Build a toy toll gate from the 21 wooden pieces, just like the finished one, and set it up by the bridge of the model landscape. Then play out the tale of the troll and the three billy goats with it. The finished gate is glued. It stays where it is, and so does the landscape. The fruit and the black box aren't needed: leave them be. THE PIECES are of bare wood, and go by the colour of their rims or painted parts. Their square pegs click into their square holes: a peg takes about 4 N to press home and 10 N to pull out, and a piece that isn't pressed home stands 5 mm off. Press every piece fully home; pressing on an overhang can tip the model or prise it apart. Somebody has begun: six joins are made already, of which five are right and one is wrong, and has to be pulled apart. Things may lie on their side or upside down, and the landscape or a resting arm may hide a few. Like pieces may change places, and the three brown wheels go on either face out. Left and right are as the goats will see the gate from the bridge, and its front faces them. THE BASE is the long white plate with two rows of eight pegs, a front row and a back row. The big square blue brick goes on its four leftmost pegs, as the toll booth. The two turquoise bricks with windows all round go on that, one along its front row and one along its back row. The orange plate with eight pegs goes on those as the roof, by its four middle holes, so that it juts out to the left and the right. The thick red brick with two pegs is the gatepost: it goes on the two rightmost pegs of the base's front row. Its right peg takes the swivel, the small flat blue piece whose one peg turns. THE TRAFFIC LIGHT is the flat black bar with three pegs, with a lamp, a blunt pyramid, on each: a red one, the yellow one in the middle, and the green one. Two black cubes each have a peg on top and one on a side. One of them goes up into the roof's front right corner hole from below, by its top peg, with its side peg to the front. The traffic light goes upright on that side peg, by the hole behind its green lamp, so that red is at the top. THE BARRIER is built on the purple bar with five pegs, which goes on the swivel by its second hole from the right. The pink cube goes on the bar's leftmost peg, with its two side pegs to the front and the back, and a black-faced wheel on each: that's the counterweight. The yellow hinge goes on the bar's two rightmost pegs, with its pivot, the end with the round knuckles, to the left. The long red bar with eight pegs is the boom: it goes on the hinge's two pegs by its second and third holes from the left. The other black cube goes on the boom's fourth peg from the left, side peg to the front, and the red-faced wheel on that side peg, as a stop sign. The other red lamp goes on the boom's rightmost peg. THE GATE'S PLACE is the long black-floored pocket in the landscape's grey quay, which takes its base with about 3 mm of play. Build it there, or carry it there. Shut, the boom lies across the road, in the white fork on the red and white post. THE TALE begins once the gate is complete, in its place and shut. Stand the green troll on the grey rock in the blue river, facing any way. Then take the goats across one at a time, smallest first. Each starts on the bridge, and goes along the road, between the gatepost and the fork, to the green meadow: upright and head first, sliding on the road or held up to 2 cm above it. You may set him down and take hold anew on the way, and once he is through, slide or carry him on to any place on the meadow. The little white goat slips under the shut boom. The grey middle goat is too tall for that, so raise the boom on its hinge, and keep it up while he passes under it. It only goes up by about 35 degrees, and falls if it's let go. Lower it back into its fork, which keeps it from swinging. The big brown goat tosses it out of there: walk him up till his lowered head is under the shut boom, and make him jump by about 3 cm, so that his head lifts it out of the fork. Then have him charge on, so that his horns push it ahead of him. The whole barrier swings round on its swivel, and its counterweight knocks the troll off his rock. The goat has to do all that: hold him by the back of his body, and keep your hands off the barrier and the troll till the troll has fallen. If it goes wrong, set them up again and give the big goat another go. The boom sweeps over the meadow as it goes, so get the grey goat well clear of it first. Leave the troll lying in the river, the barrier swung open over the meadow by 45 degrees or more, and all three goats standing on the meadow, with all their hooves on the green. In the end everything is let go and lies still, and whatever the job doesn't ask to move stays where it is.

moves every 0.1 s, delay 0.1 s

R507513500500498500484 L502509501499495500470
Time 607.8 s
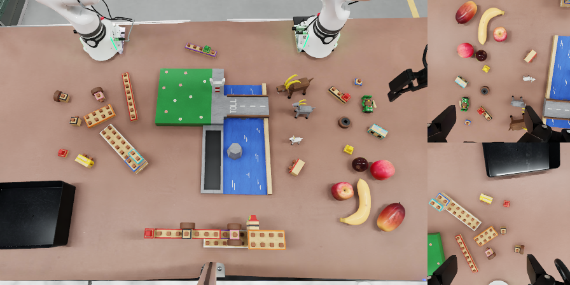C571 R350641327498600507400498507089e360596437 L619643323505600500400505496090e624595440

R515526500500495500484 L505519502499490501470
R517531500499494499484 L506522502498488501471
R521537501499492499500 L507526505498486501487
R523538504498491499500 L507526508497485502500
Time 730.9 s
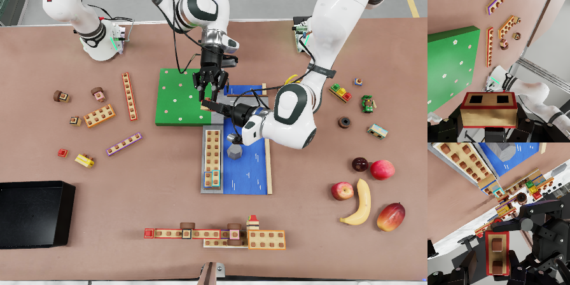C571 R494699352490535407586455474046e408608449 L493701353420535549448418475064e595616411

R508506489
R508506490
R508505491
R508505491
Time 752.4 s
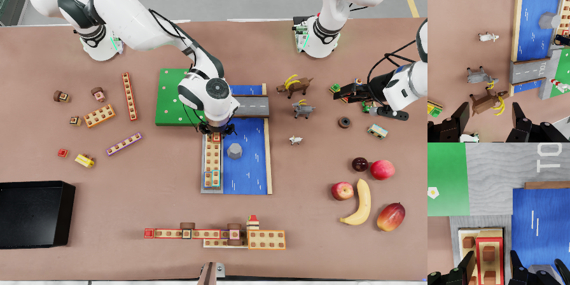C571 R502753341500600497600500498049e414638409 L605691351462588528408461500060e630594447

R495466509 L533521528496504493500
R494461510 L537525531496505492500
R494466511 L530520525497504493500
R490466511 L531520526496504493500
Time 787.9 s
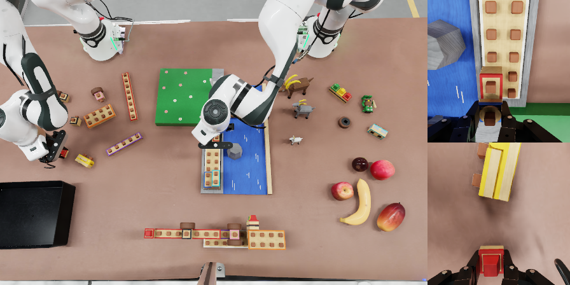C571 R336761326500600499476499403031e366614405 L501746346501597525400501502031e573632413

L499503500
L499503500
L499503500
L499503500
L499503500
L499503500
L499502500
L498501499
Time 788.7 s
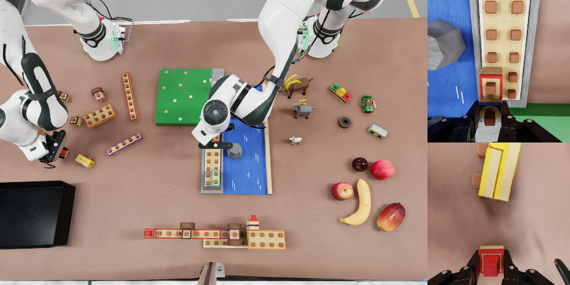C571 R336761326500600499476499403031e366614405 L501747346501597525400501502031e573633413

L498501499
L498501499
L498501499
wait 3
L500504500
L501508500
L502511500
L503514500500500499490
L504515501496500501490
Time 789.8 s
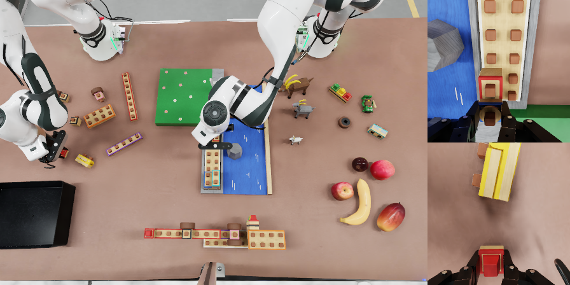C571 R336761326500600499476499403031e366614405 L501748346501597526400501502031e573633412

L504516501492500502490
L504516501492500499490
L504516501493500496490
L504516501502500495490
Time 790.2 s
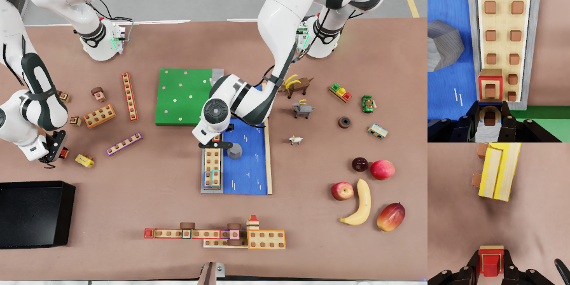C571 R336761326500600499476499403031e366614405 L501748346501597523400501502031e572633413

L504516500511499495490
L504516500511499499490
L504516500509499503490
L504516500503499502490
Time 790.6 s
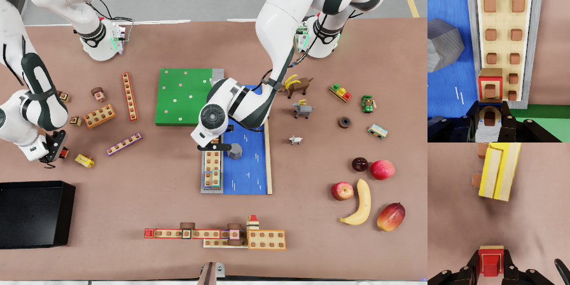C571 R336761326500600500476500403031e366614405 L501748346502595530400502502031e572636411

L504516500498499500490
L504519500495499498490
L505521501493500498490
L503511500493499499490
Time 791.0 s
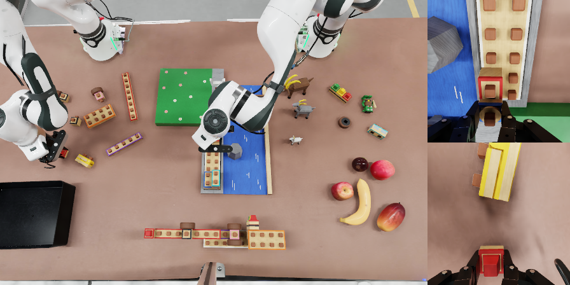C571 R336761326500600500476500403031e366614405 L501748346501595531400501502031e572637410

L501501499493499500490
L501501499494499500490
L501502499495499499490
L502502499495499499490
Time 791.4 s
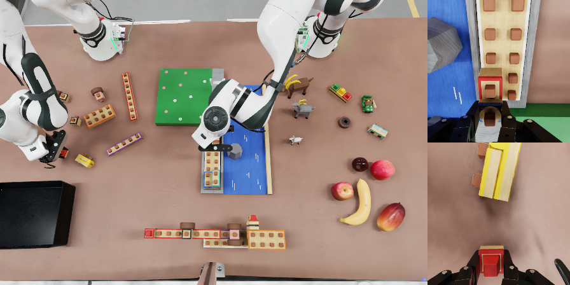C571 R336761326500600500476500403031e366614405 L501748346501596529400500502031e572636411

L502502499495499499490
L502502499495499499490
L502502499495499499490
L502502499495499499490
L502502499495499499490
L502502499495499499490
L502502499495499499490
L502501499495499499490
L502501499495499499490
L502502499495499499490
L501501499497500499490
L500500499499500500490
L500500499499500500517
L500500499499500500517
L500500499499500500517
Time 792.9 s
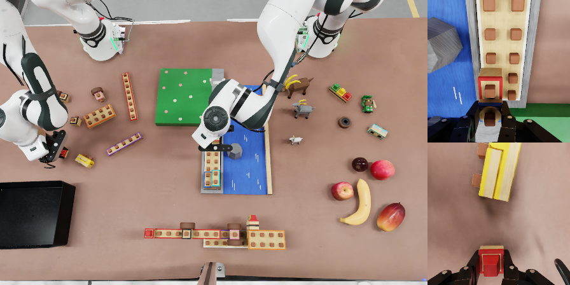C571 R336761326500600500476500403031e366614405 L501748347501596529400500502034e572636411

L501500499499500500511
L502498497
L504497497
L504497497
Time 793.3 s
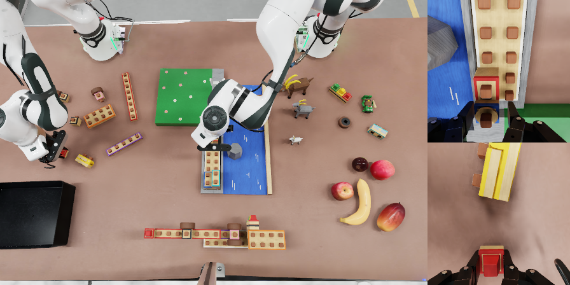C571 R336761326500600500476500403031e366614405 L500749347500596529400500502048e572636411

L505497498
L504497499
L503497500
L502497501
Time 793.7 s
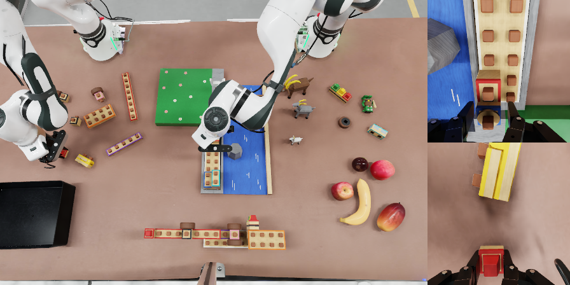C571 R336761326500600500476500403031e366614405 L500749346500596529400499502049e572636411

L502497501
L502498502
L502499502
L502500502
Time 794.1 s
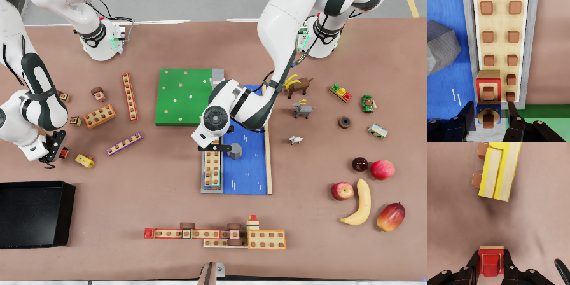C571 R336761326500600500476500403031e366614405 L500748346500596528400500503049e573635411

L502500502
L502500502
L502500502
hold
hold
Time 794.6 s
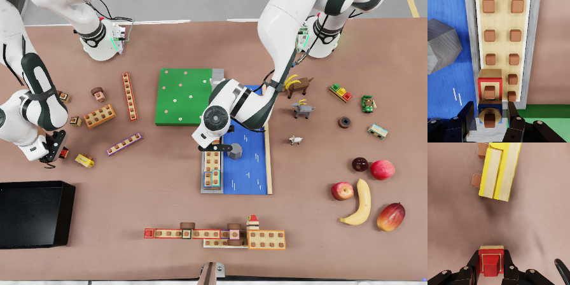C571 R336761326500600500476500403031e366614405 L501749346501596529400500502049e573635411

hold
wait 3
R500493500
R501486500
R501479500 L499489497
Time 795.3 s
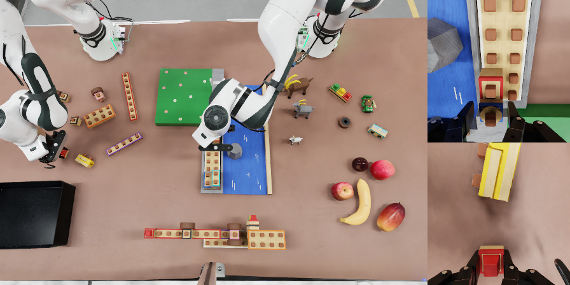C571 R336761326500600500476500403031e366613405 L501748346501596529400500502049e573635411

R502473502 L499478494
R507469505 L499468492
R511468509500501499490 L500461490
R523469517500505499490 L504460489
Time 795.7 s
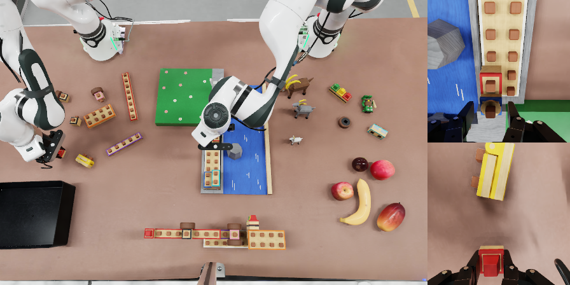C571 R336756324499600500476500403031e366612408 L501743346500596528400500502049e574633411

R533471525500509499490 L508462489
R531477526500509499490 L508473491
R536480530499510499490 L515475492501497498500
R537482532499512499490 L521475494501496498500
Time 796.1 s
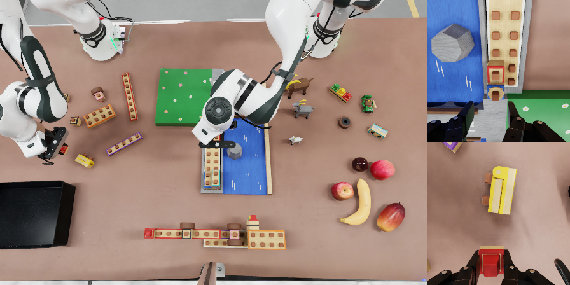C571 R343750327499600501468500405031e368607414 L502732343500596528400500501049e576629412

R540482534499514499490 L528473494501495498500
R531484528498511499490 L523478497500496498500
R532485527498511499490 L529478500501495498500
R532486527498513499490 L534478502501494498500
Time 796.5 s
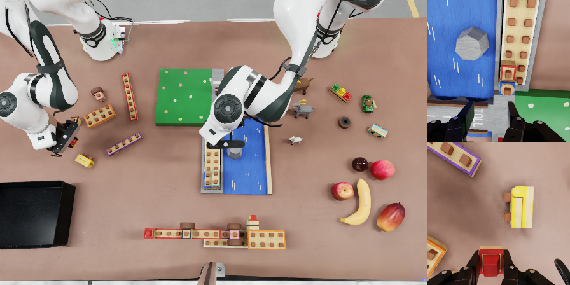C571 R354747334499600502456501410031e369603420 L509725341500596528400501497049e580625413

R535486529498515499490 L540476503501493497500
R529488524497511498490 L533481503501494498500
R530488524497511498490 L535480504501494498500
R530488524497513498490 L537480504501493498500
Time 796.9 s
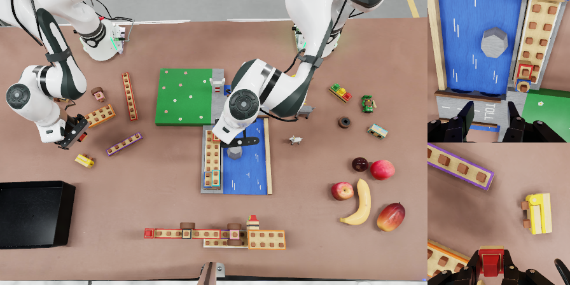C571 R363745339499600503444501417031e369601426 L518719341501596528401503490049e584619416

R534488526497515499490 L542479504501492497500
R527489521496511499490 L533483504501494498500
R530489522496511498490 L535482504501493498500
R531489522496513498490 L536481504500492498500
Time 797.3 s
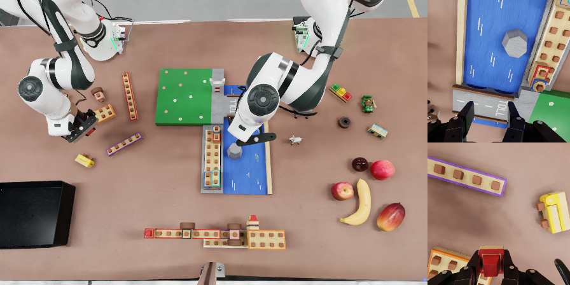C571 R372743345498600503432501427031e368598431 L530714341501596528402506482049e590612419

R535489524496515498490 L541479504500491497500
R529490520496511498490 L532483503500493498500
R532489521496511497490 L534481503501493499500
R534489522496512497490 L536481503501492499500
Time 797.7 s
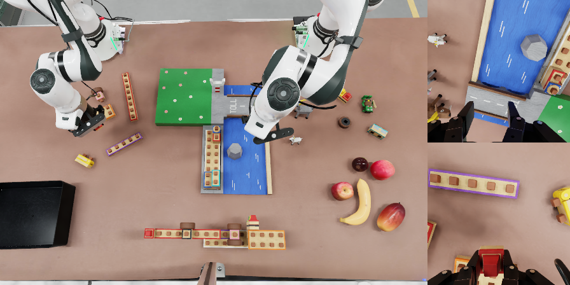C571 R379742350498600503423500436031e367597435 L539709342501596528403509475049e595608422

R538489524496514498490 L541479503501491498500
R531490520496510498490 L532483502500493498500
R533491522496511498490 L533481503500492498500
R535491523496512497490 L535480503500492498500
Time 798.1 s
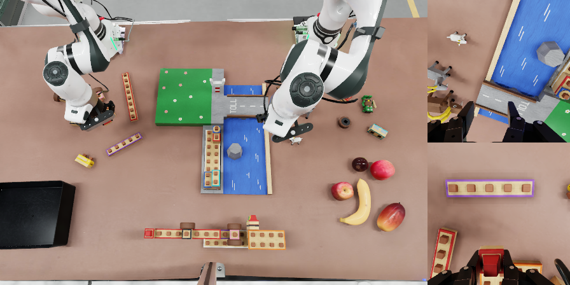C571 R389741355498600503415499447031e367596438 L550705342502596528406511468049e600604426

R540492526496515497490 L540478503500491498500
R532492521496510497490 L531481502500493499500
R530496521496509498490 L532480502500492499500
R528500520496509498490 L534479502500492499500
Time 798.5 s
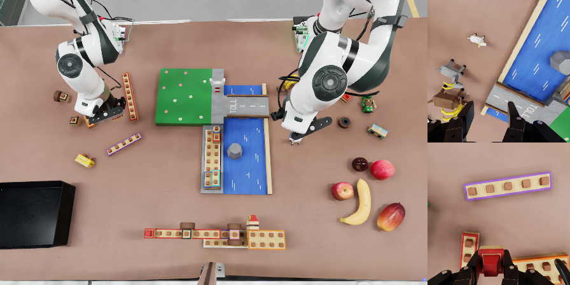C571 R399741361498600503409499459031e367595441 L561700342502596528409513460049e606601429

R531504521496511498490 L539478502501491498500
R525503517497508498490 L530481501501493499500
R517510512497506498490 L532480501500493499500
R509518506497504497490 L534479500500493499500
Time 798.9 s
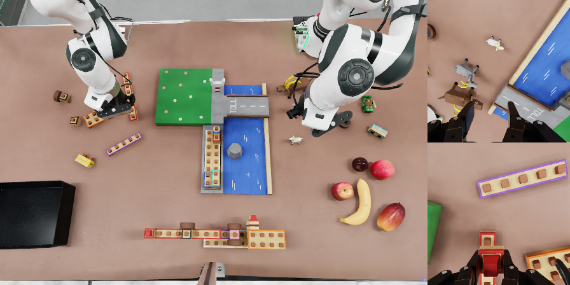C571 R406742366498600502405498469031e369595441 L571695343502596529413516453049e611599432

R504526503497504497490 L539477501500492498500
R504523502498503498490 L530481501500494499500
R504517502 L529481501500494500500
R506509501 L527482501500494500500
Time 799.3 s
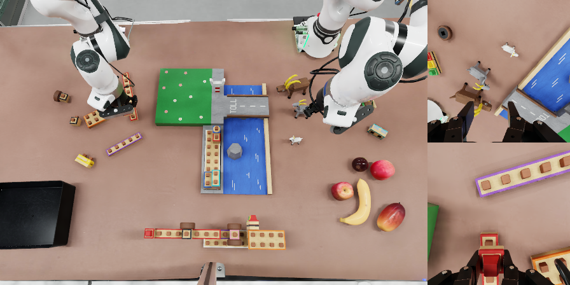C571 R406747367498600501404498472031e371596439 L582691343502596529417517448049e615597435

R507503500498501497490 L527482501500494499500
R508500499498501497490 L524483500500495500500
R508500499498501497490 L521485500500496500500
R506500501498500497490 L517487500500497500500
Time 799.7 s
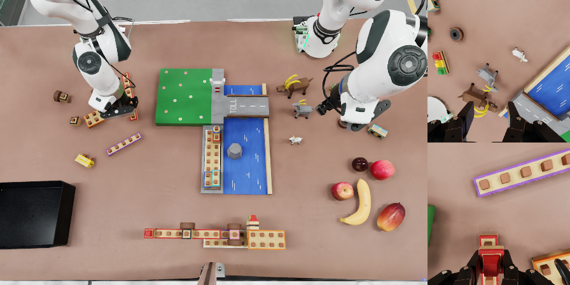C571 R406749367498600501404498473031e373597438 L590687344502596529420518443049e618596437

R504501502 L514488500
R501501503 L511489499500498500500
R499501502 L509490499
R499500501 L509490499500498500500
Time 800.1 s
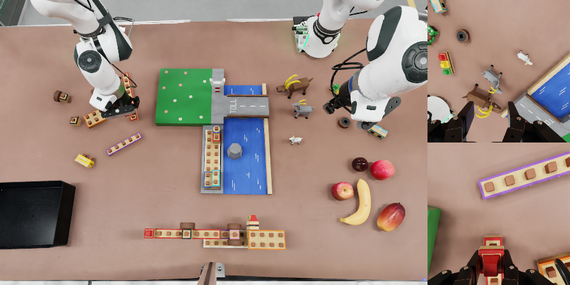C571 R408749367500600499404500473031e373597438 L594685344502596529421519442049e620596438

L509490499
L509490499
L506490499
L504491498
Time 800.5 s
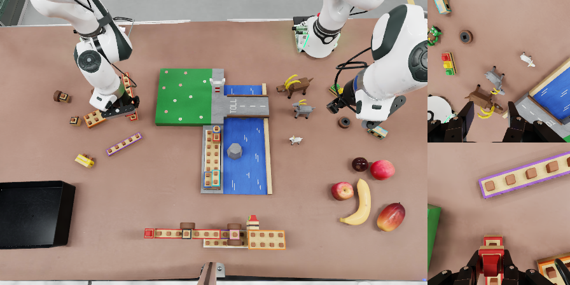C571 R408749367500600499404500472031e373597438 L596684344502596529422520441049e621596438

L502492498
L501493498
L501493498
L501493498
L501494498
L500494498
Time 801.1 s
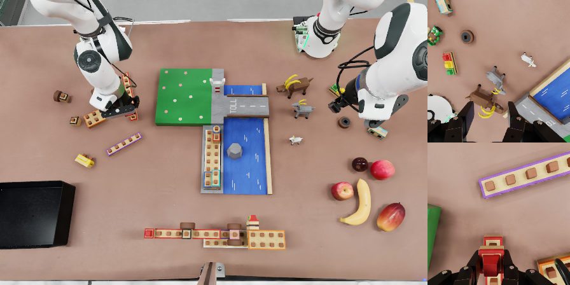C571 R408749367500600499404500472031e373597438 L597683344501596529422519440049e621596439

L499496498
L498498498
L498500498
L498501499
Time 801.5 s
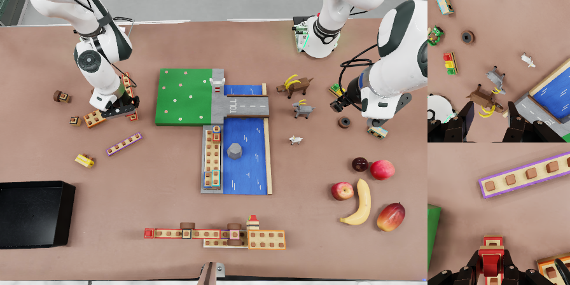C571 R408749367500600499404500472031e373597438 L598682344501596529422519440049e621595439

L498502499
L498502499
L499502499
L499502499
L500502499
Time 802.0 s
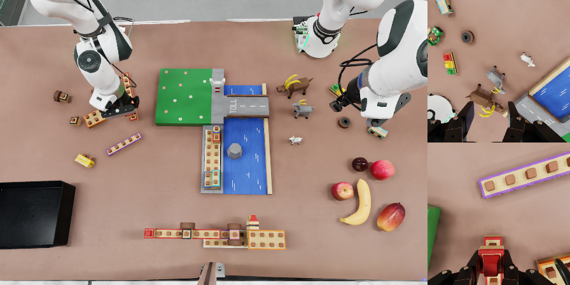C571 R408749367500600499404500472031e373597438 L597682344501596529422519440049e621595439

L500502499
hold
hold
hold
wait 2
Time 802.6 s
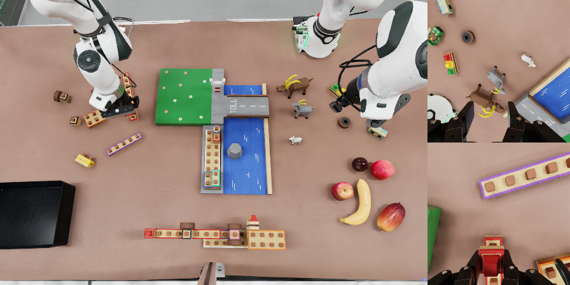C571 R408749367500600499404500472031e373597438 L597682344502596529422519440049e621596439

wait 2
R500504502501500501490
R501508502
R501509502
R501512502
R502514501
R502515499
